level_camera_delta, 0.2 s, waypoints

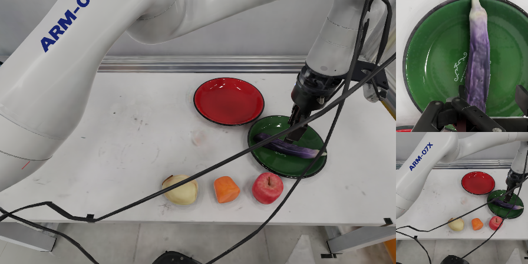R 246 432 344, 1 100 -1, -40 0 -92, 64. Camera 526, 0 78 62, 100 0 0

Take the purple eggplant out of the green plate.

R507500500501501501500
